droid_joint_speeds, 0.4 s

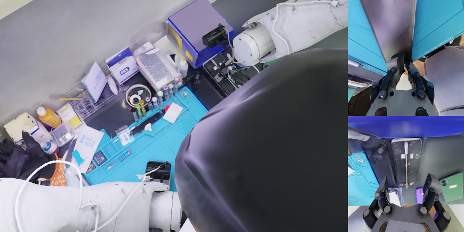R joints -130 48 97 -111 54 22 17, 377 -342 60, 20 -1 -98, -5 -100 0, 96. L joints -26 -84 53 -129 -58 38 -6, 176 94 28, 0 -1 -100, -67 -74 0, 0. Camera 159 64 906, 24 -19 -95, -63 -78 0

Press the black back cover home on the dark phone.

[0.00, 0.00, 0.00, 0.00, 0.00, 0.00, 0.00, 0.20, -0.02, -0.05, 0.03, 0.00, -0.05, -0.04, 0.05, 1.00]
